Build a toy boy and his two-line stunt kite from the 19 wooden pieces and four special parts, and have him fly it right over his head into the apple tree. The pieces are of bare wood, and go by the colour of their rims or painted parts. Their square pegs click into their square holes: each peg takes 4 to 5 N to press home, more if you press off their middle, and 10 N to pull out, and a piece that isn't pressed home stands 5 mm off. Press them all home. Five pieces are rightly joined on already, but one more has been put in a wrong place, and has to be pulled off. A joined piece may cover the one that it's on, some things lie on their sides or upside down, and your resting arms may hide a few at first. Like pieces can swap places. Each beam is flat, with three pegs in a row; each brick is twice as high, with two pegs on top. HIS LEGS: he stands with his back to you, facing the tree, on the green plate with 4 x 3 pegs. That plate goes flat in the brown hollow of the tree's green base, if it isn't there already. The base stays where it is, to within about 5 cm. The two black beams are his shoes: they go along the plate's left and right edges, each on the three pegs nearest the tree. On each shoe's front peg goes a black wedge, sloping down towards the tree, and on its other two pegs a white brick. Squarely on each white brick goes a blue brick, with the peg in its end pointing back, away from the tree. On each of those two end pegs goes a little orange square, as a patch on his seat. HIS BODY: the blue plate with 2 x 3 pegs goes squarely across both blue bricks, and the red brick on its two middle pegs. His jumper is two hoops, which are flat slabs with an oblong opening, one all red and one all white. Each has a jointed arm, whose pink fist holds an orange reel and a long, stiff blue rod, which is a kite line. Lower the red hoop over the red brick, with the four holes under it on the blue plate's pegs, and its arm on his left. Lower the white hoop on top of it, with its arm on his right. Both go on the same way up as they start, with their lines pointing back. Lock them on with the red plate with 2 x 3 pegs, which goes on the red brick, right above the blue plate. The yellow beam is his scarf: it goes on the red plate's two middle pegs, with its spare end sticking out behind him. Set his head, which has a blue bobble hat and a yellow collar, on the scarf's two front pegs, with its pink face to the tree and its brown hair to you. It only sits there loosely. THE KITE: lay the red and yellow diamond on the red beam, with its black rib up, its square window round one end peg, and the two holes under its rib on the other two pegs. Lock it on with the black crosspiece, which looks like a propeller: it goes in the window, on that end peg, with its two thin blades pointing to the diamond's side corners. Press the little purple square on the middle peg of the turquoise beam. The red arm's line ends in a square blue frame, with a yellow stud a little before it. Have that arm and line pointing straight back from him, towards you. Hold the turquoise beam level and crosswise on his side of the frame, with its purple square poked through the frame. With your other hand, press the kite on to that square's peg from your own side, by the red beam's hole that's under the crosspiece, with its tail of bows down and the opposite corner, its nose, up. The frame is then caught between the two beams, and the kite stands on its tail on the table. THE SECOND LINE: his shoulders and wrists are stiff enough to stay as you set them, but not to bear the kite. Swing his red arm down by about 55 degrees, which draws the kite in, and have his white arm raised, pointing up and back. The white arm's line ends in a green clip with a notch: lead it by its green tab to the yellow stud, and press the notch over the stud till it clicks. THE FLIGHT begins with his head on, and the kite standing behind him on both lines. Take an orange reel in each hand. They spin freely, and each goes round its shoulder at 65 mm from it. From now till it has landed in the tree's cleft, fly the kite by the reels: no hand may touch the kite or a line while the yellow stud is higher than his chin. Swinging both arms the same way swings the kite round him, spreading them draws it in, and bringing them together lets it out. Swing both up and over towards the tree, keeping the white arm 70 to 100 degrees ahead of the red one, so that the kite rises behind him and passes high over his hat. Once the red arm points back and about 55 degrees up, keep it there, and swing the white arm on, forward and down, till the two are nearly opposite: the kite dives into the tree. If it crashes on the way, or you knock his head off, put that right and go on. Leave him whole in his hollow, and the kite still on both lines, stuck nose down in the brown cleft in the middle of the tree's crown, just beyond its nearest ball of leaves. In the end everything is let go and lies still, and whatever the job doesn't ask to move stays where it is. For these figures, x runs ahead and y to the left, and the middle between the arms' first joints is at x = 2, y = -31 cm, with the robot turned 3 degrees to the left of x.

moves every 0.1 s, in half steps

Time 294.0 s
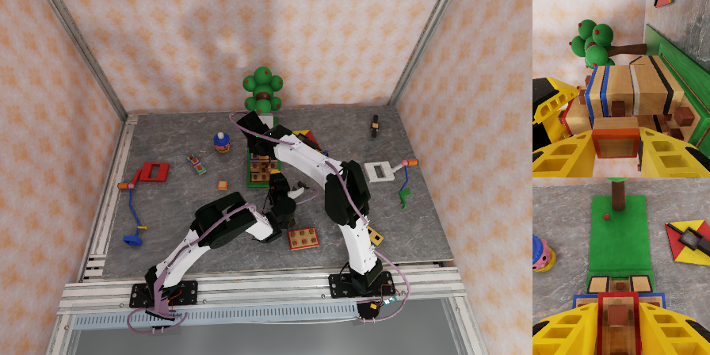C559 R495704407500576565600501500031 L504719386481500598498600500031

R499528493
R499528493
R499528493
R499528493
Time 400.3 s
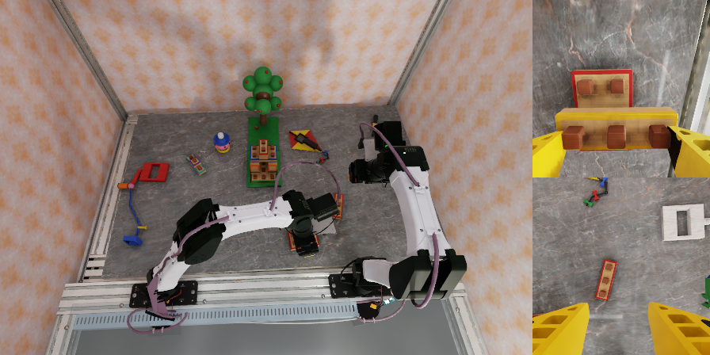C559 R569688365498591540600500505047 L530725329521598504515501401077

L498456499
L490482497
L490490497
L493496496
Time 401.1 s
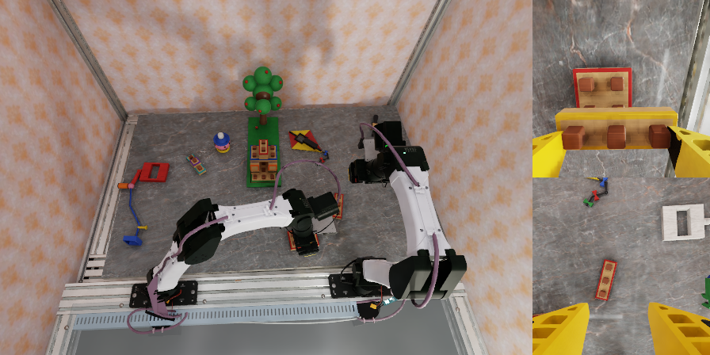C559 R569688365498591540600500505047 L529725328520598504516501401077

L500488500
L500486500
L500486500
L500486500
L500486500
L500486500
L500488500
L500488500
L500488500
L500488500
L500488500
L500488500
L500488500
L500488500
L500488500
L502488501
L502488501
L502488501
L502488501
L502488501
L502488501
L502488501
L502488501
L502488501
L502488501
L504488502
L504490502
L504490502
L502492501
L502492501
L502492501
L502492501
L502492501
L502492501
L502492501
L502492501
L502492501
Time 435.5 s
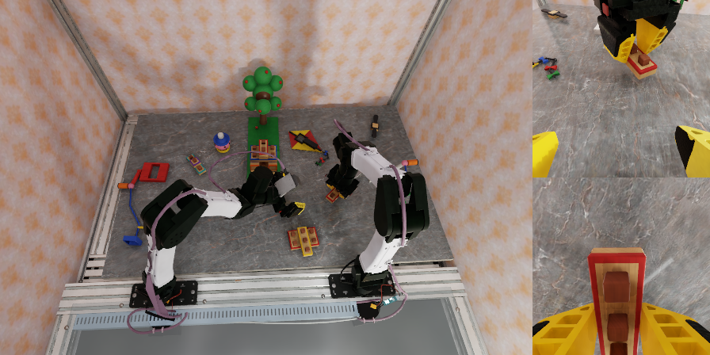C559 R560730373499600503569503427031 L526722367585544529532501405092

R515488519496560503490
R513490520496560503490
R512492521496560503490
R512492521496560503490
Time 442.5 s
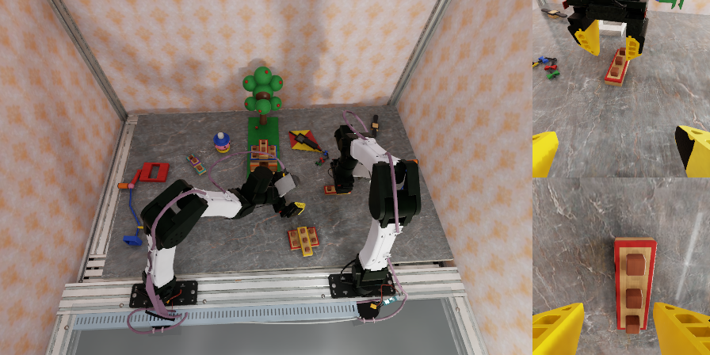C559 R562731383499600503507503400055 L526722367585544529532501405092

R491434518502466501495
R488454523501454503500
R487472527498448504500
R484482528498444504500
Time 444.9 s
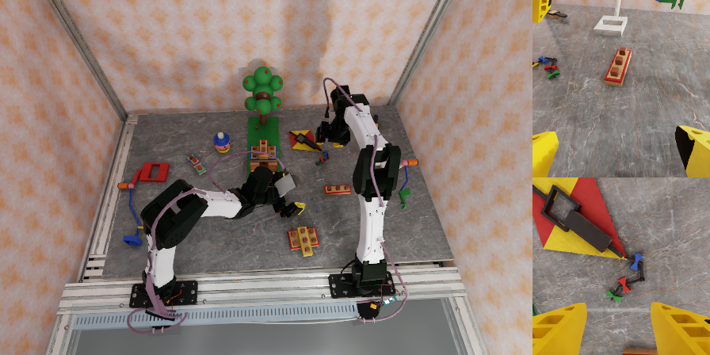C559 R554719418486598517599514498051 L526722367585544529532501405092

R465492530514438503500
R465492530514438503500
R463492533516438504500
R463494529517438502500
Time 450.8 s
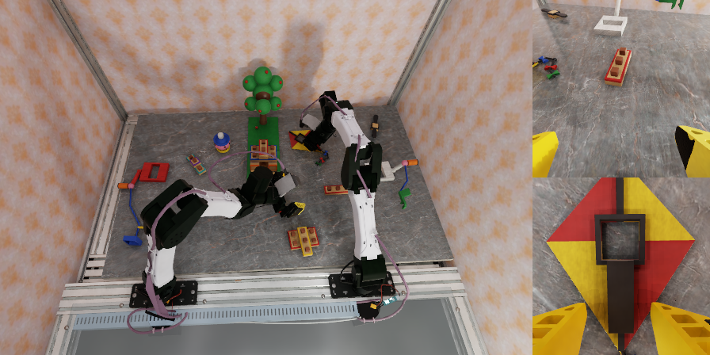C559 R543736431475595518564502577051 L526722367585544529532501405092

R493516510
R494508513506500501500
R495506511
R497504510
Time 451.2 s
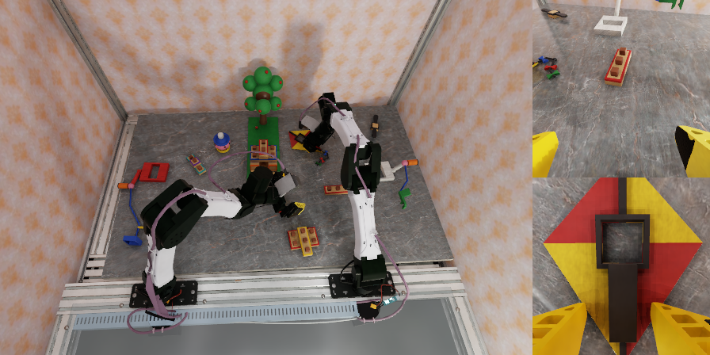C559 R543737431475595518564502577051 L526722367585544529532501405092

R499502511
R499500511
R497500510
R497500510
R499500511
R500500509
R498500508
R500500509
R500500509
R500500509
R498498508
R498498513
R498498517
R496498516504500500460
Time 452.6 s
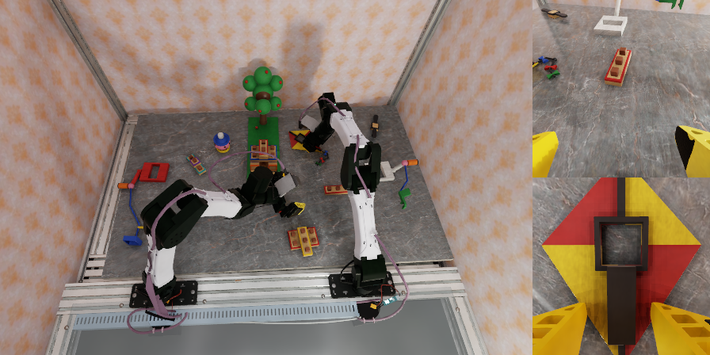C559 R542737431474595519564502577051 L526722367585544529532501405092

R497500514504500500460
R499504506500500500469
R500506504500500500481
R500506504500500500481
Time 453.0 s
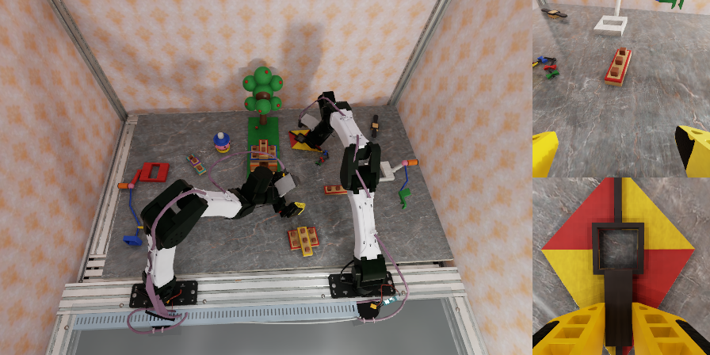C559 R542737433474594521564500577020 L526722367585544529532501405092

R500506504500500500481
R501506503
R501506503
R501506503
R501506503
R501506503
R501504503
R501506503
R501504503
R501504503
R501506503
R501504503
R501504503
R501504503
R503464504504498500490
R504422504509496500490
R523414480508486497490
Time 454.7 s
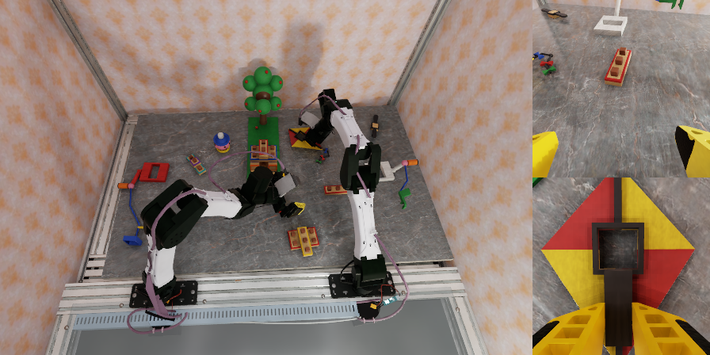C559 R542733434474594522562499578020 L526722367585544529532501405092

R540422455503478495490
R538442450500480496490
R548434444502476496490
R557428439505472498490
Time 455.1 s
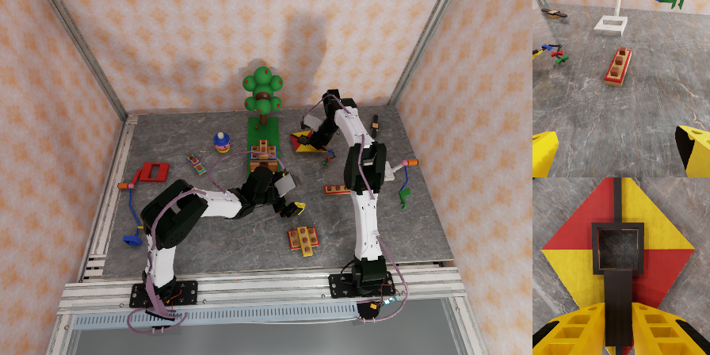C559 R546731426474595516552500585020 L526722367585544529532501405092

R555428438505472498490
R554428433507470499490
R549430428507466499490
R544438426504468500490
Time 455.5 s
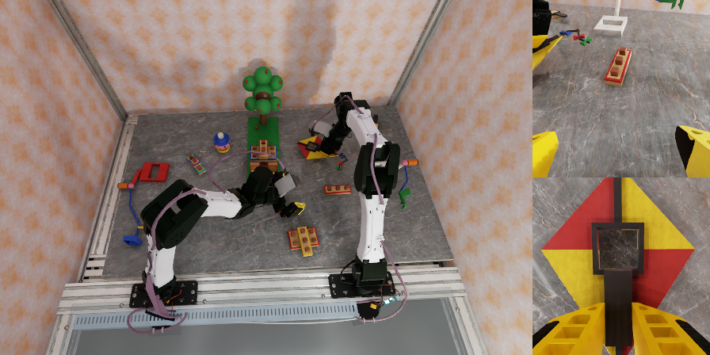C559 R553727416473596511539501592020 L526722367585544529532501405092

R543438423506468501490
R542442416505466503490
R538446414505468503490
R537448411505468503490
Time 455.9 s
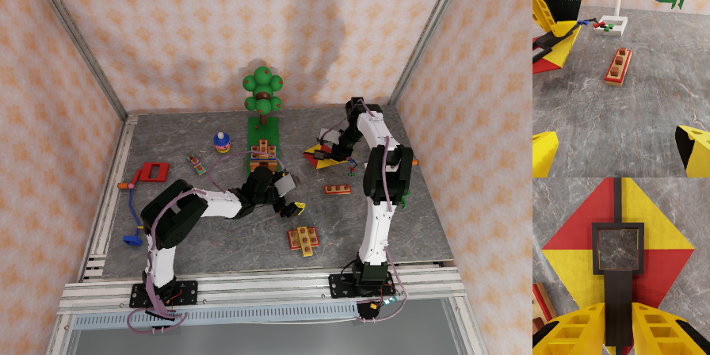C559 R558724407472596507526501597020 L526722367585544529532501405092

R534450405504466504490
R529454405504468504490
R527458402504468506490
R523462400505468507490
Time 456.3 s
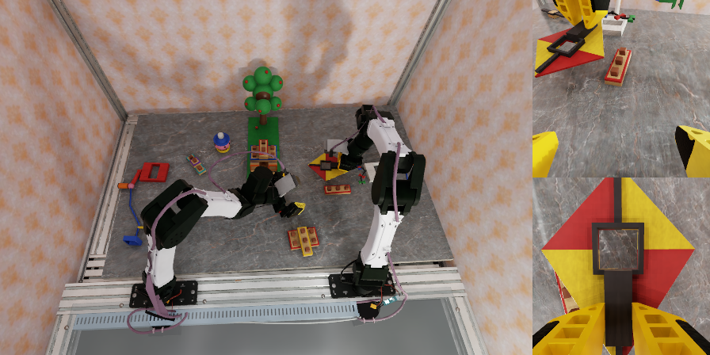C559 R563721393470595502508500600020 L526722367585544529532501405092

R520466405504470506490
R516476419504474506490
R510486431504478506490
R506488447502486505490
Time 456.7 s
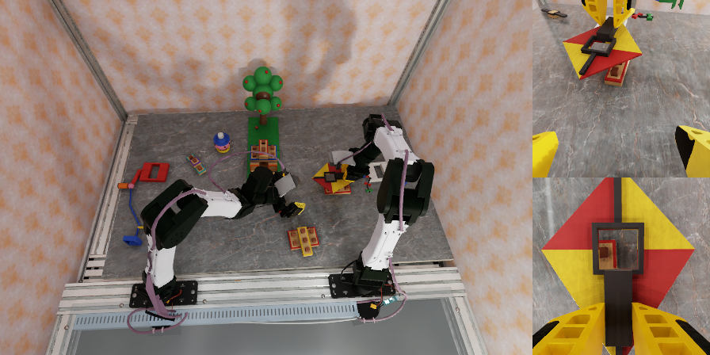C559 R566721383468595498495500600020 L526722367585544529532501405092

R504494464502494505490
R504496479
R504502484503500504490
R505496489
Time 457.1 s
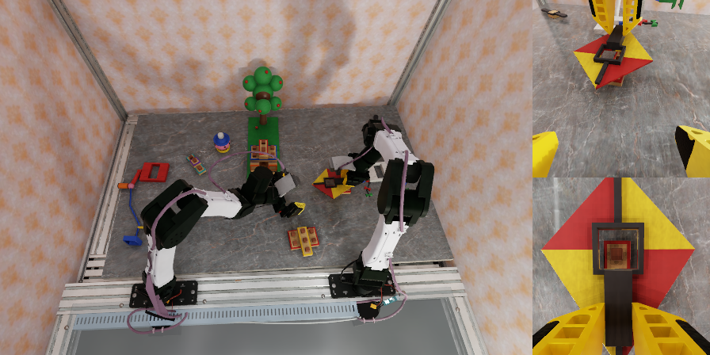C559 R565723380467594496492502600020 L526722367585544529532501405092

R505494494
R504500491
R505504489501504503490
R505506489
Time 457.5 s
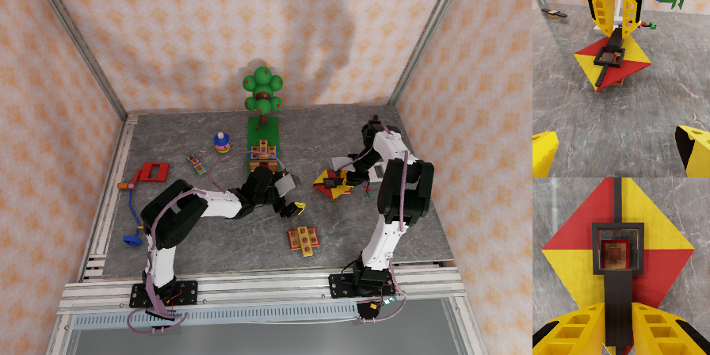C559 R565725380467594496492501600020 L526722367585544529532501405092

R505508489
R505508489
R505504489
R505498489
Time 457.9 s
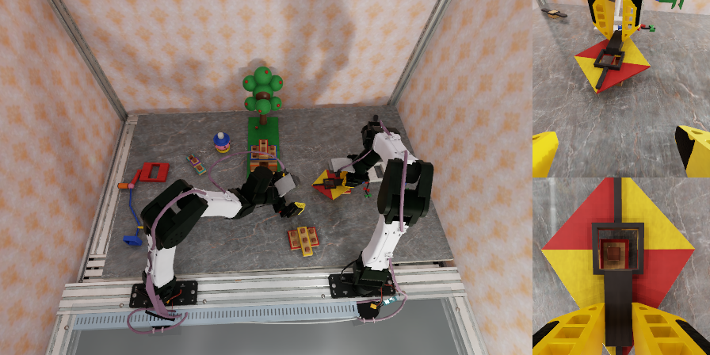C559 R565726381467594497492500600020 L526722367585544529532501405092

R505498489
R504498487
R504498487
R504498487496504503490
R504498487496504503490
R504498487496504503490
R504498487496504503490
R504498487496504503490
R504498487
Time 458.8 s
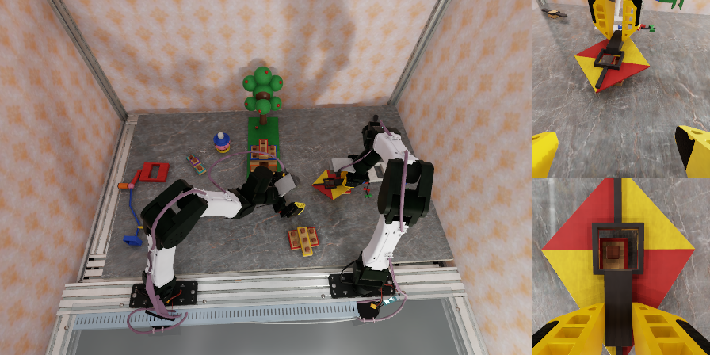C559 R566726380467594497492500600021 L526722367585544529532501405092

R502498487
R500496491
R499494493
R498492495
R498494495
R498492495
R498492495
R498492495
R499492493
R499494493
R500494496
R500492496
R500492496
R500492496
R500500496502500501490
R504516497503496499490
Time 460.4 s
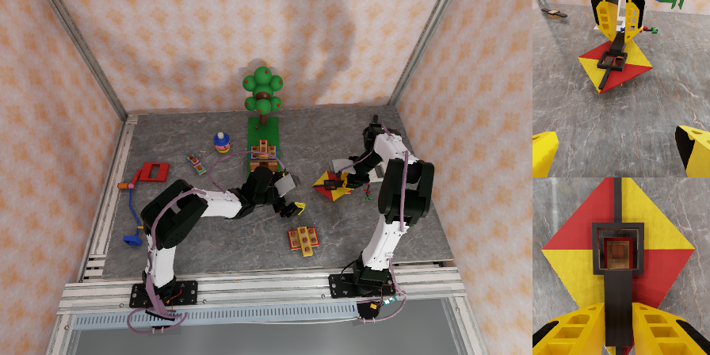C559 R566727379466594496493502600021 L526722367585544529532501405092

R504522500504496500490
R504514509507496499490
R504508513507496499490
R503504513507498499490
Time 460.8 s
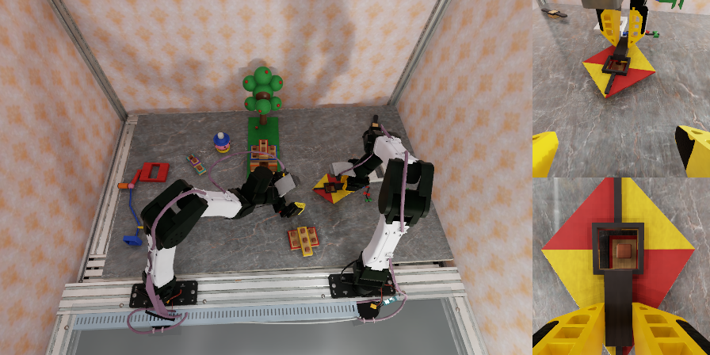C559 R566729378466594495492502600021 L526722367585544529532501405092

R502502510507498499490
R502502510
R502502510
R502500510
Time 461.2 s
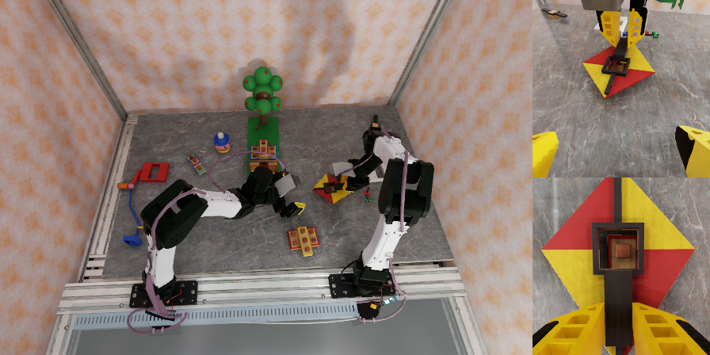C559 R566730378466594496492501600021 L526722367585544529532501405092

R502500510
R503500508
R503500508
R503500508
R501500507
R501500507
R501500507
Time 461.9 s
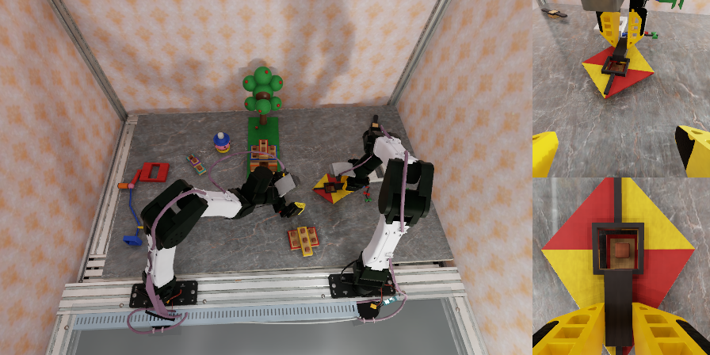C559 R566730378466594496492501600021 L526722367585544529532501405092

R501498507
R501498507
R502498505
R502498505
R502498505
R501498507
R501498507
R502498505
R500498504
R500498504
R500498504
R500498504
R500498504
R500498504
hold
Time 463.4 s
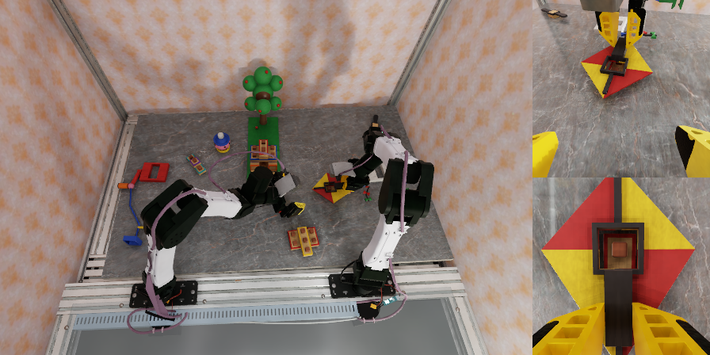C559 R566730379466594497491500600021 L526722367585544529532501405092

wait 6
R500502500
R500504500
R500508500497500501490
R500510500
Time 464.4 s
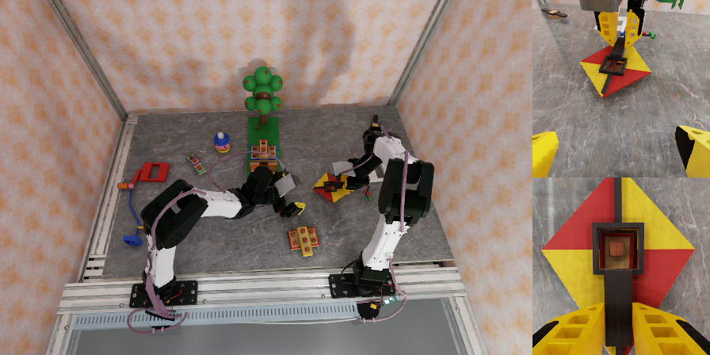C559 R567730380466594498491499600021 L526722367585544529532501405092

R501512498
R501516498
R501514498
R501514498
R500514496493500501490
R500514496493500501490
R500514496495500502490
R500514496493502501490
R500514496493502501490
R500514496493502501490
R500514496493502501490
R500514496493502501490
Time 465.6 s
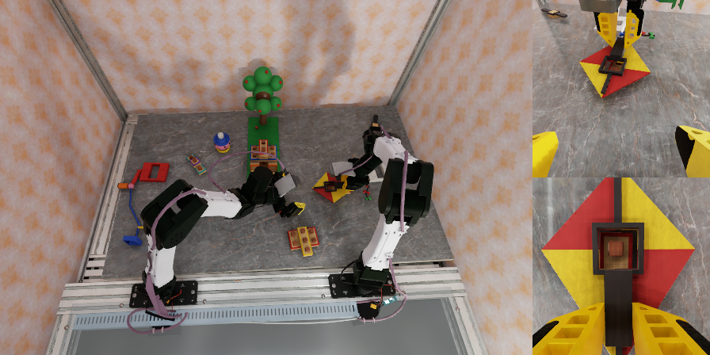C559 R567730380466594498491498600021 L526722367585544529532501405092

R500514496
R500512496
R500512496
R500512496
R500512496
R499512497
R500510496
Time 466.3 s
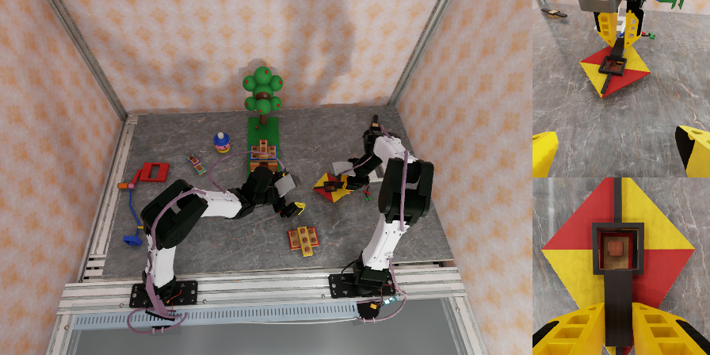C559 R567730380465594498491499600021 L526722367585544529532501405092

R500510496
R500512496
R500512496
R500512496
R500488496
R500466496497502501490
R501446494
R499426493500504500490
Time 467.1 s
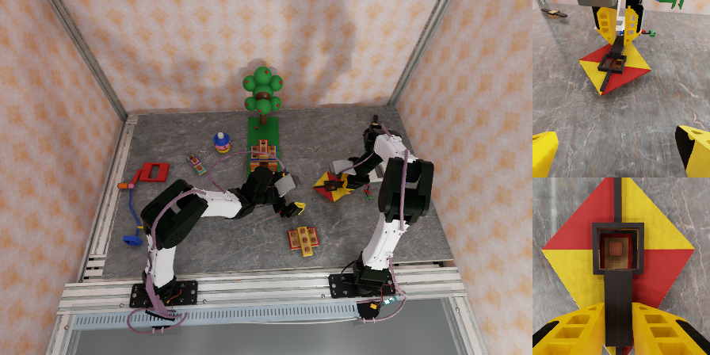C559 R567728380465594496491500600020 L526722367585544529532501405092

R499440493
R499460488
R499472488
R500478491
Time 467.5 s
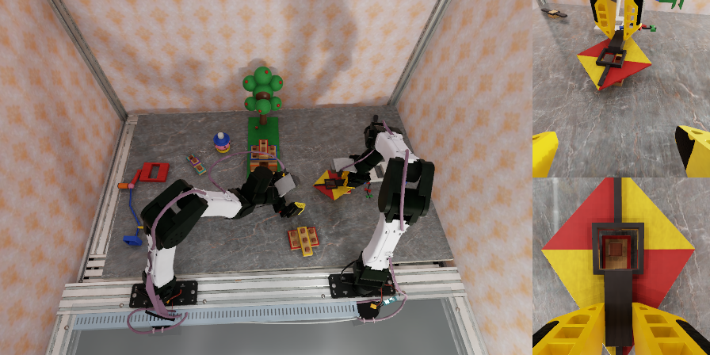C559 R567726380465594496492502600021 L526722367585544529532501405092

R499484493
R499488493
R499488493
R500486496
R501482498504502500490
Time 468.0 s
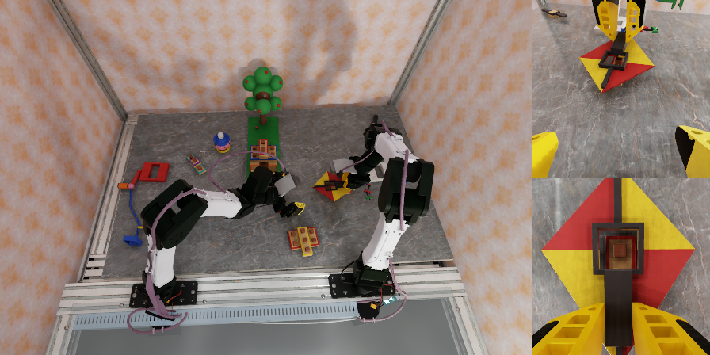C559 R566727379465593494492503600021 L526722367585544529532501405092

R500482500507502499490
R500482500507502499490
R500482500507502499490
R502482501507502499490
R502482501507502499490
R501480503507502499490
R501480503507502499490
R501480503507502499490
R501480503507502499490
R501480503507502499490
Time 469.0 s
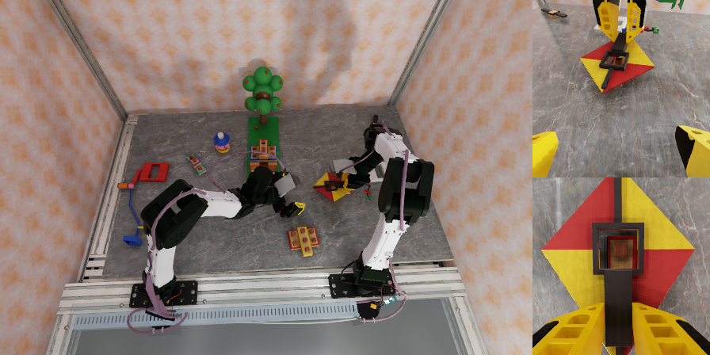C559 R566727379465593494492503600021 L526722367585544529532501405092

R501482503507502499490
R501482503507502499490
R501482503507502499490
R501482503507500499490
R501484503506500501490
R501484503
R501484503
R501484503
R499484502
R499486502
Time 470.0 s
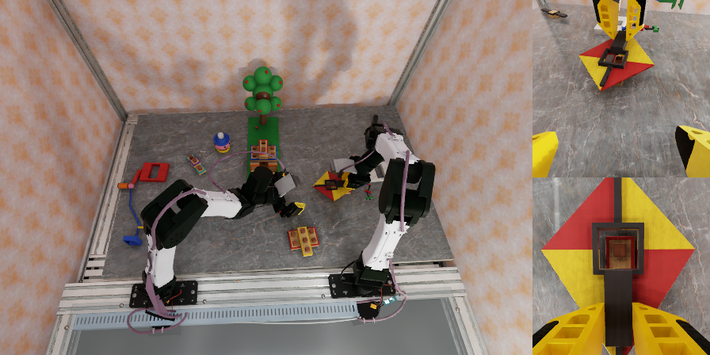C559 R567726379465593496493502600021 L526722367585544529532501405092

R500488500
R500494500
R500496500
R500496500
R500496500
R500496500
R500496500
R500496500
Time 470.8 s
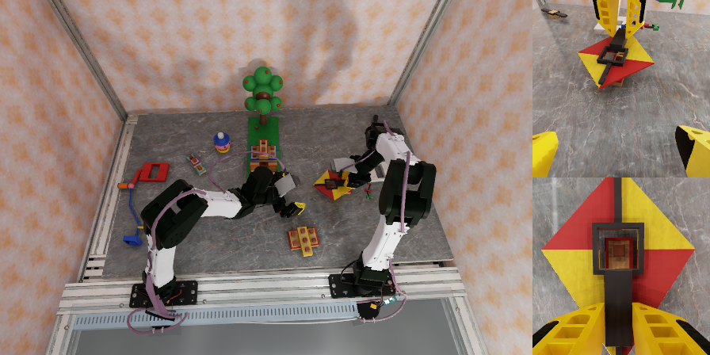C559 R566725379465593497493501600021 L526722367585544529532501405092

hold
hold
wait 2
R501506498
R501510498
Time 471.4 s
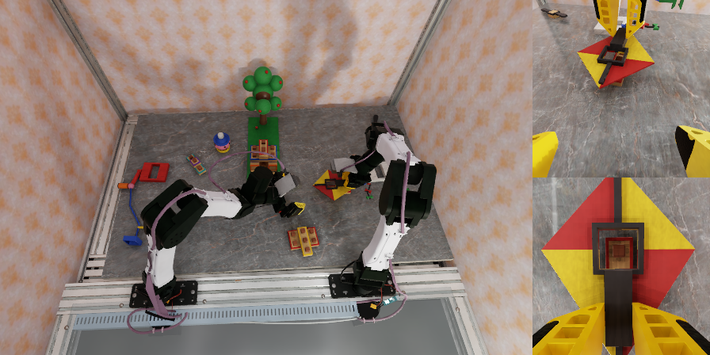C559 R566725379465593497493501600021 L526722367585544529532501405092

R502512501
R501512503503500499490
R502514505
R500516504504500500490
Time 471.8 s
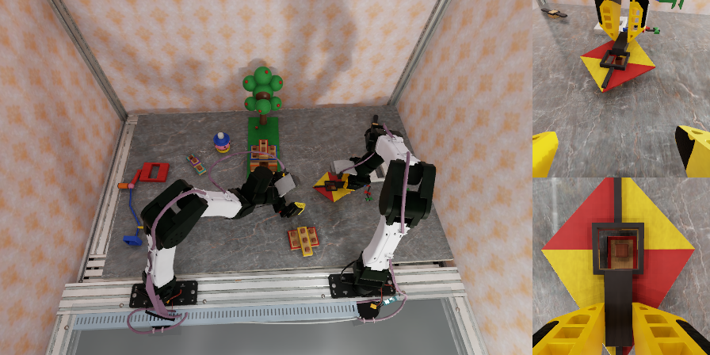C559 R567727378464593497494501600021 L526722367585544529532501405092

R501514507
R502514505
R501508507
R501506507
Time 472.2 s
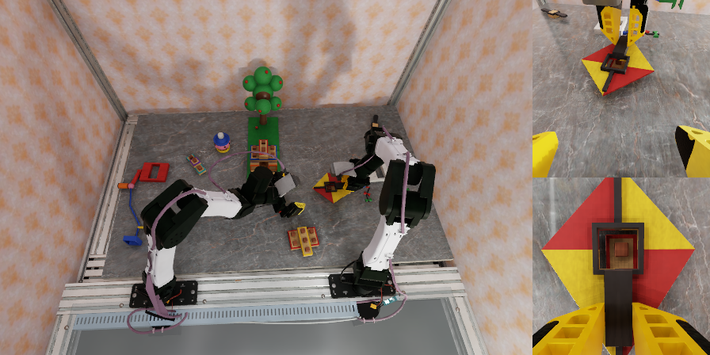C559 R567729378464593498494500600021 L526722367585544529532501405092

R500504504
R500502504
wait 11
R499504502
R499508502
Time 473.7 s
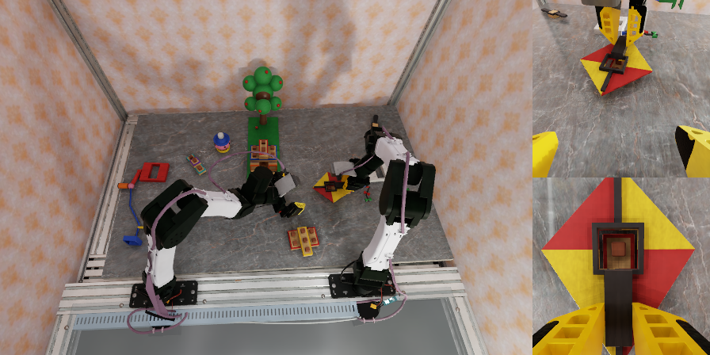C559 R567729379465593499494499600021 L526722367585544529532501405092

R499512502498500499490
R500514500
R499518497495498497490
R499520497494498499490
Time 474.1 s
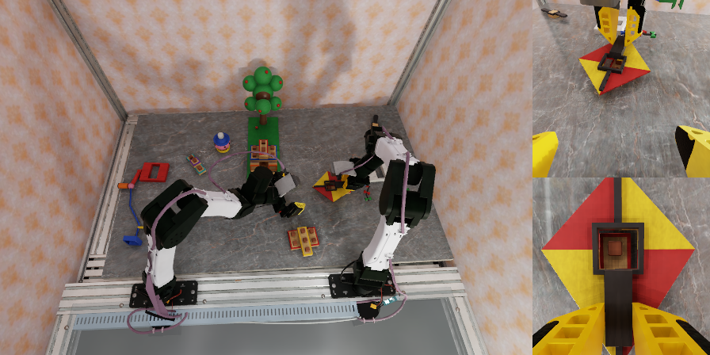C559 R567729380465594500494498600021 L526722367585544529532501405092

R499520497494498499490
R499520497494498499490
R499520497494498499490
R500520496492498498490
R500520496492498498490
R499516497
R499510497
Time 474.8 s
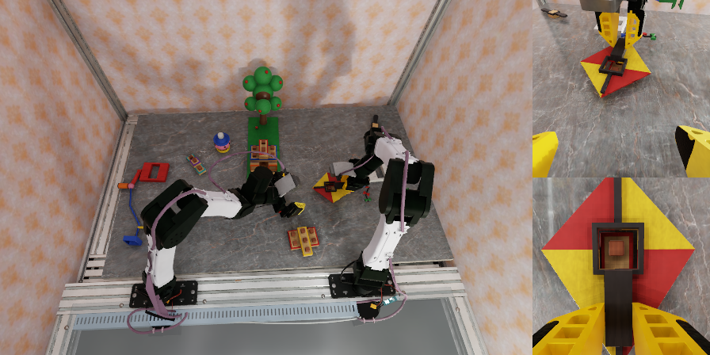C559 R567730379464593498494499600021 L526722367585544529532501405092

R499510497
R501510498
R501510498
R501510498
R501510498
R501510498
R501510498
R501508498
R503508499
R503508499
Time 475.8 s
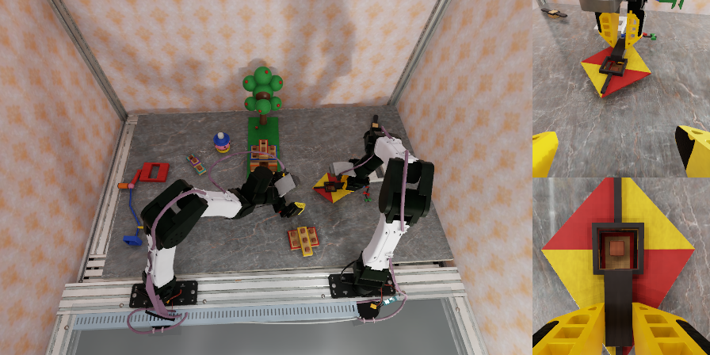C559 R567730379464593498493500600021 L526722367585544529532501405092

R503508499
R500512500499498497490
R498518499499494497490
R496520489495494497490
R496524480490494497490
R495526470485496499490
R495530462480496499490
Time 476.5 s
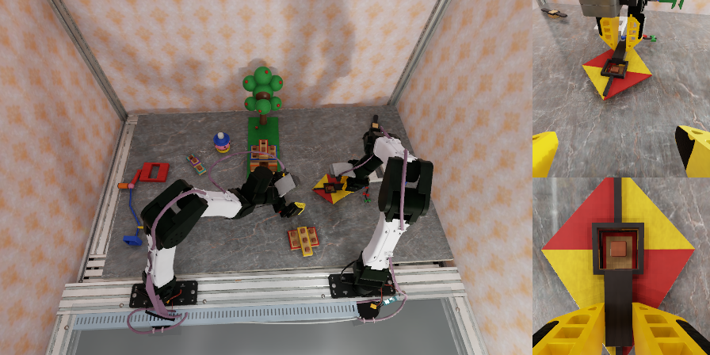C559 R567732379464593495492502600021 L526722367585544529532501405092

R495522464483496498490
R494512468487498498490
R496508476492498498490
R496506482495498497490
R497506487496498498490
R497504492499498497490
R498500499504498497490
R500498504505498498490
R499498506505498498490
R499498506505498498490
R499498506505498498490
R499498506505498498490
R499498506505498498490
R499498506505498498490
R500498504505498498490
R500498504505498498490
R500498504
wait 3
R498498504
R499498502504500497525
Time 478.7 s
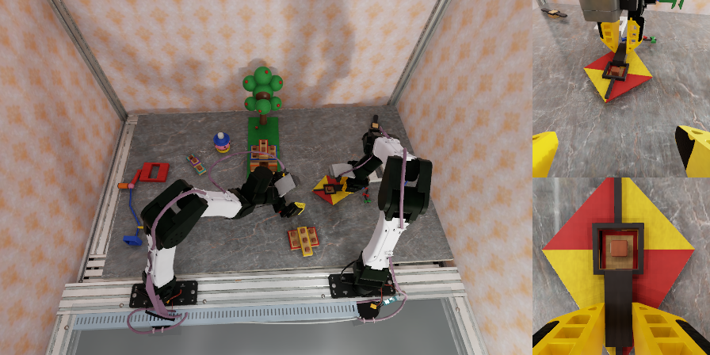C559 R567733379464593495491502600022 L526722367585544529532501405092

R499498502504500497525
R499498502503500499520
R498496490
R498494486
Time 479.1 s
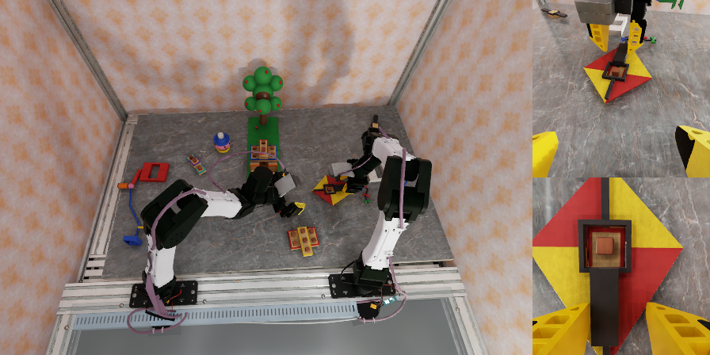C559 R567733381466594499491498600044 L526722367585544529532501405092

R497496483
R504458488497502501500
R509422496502502501500
R514410498500506500500
R519408498497510501500
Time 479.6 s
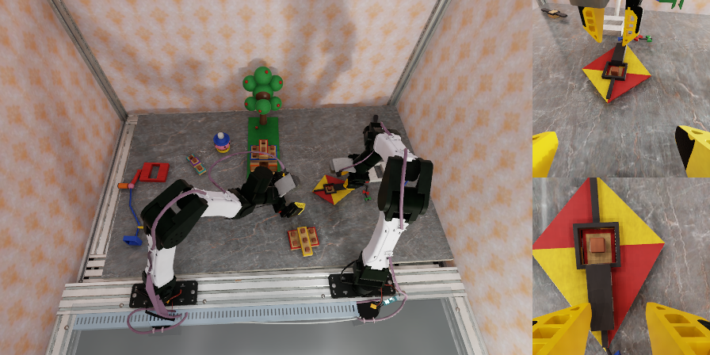C559 R567728385466594501490495599044 L526722367585544529532501405092

R524436501492524498500
R530462506488536496500
R536476518488548496500
R539484529489556495500
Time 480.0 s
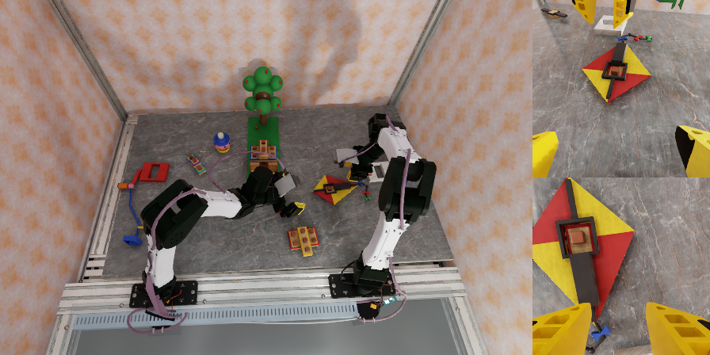C559 R570722389469595507502493600044 L526722367585544529532501405092

R542492537491560496500
R544498542494562495500
R547496550497562496500
R548492555502562496500
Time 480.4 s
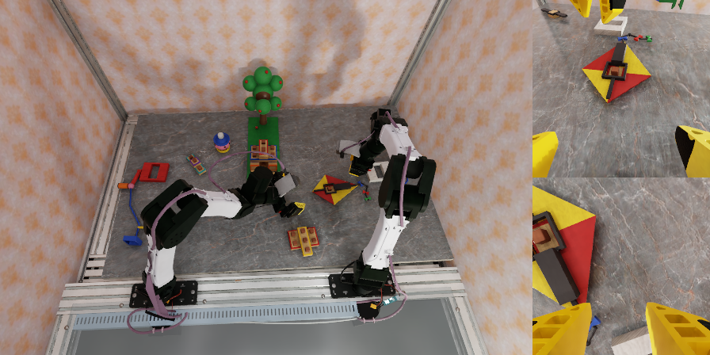C559 R575722396475596513526494596044 L526722367585544529532501405092

R548488560505564498500
R549488558507564499500
R549488558507564499500
R552488562509564500500
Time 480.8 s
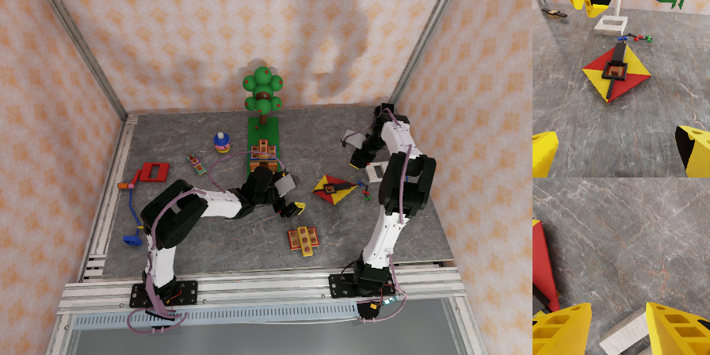C559 R579721404481596522549490586044 L526722367585544529532501405092

R554486563510564503500
R555484561512564504500
R556486562513562504500
R556488562515562505500
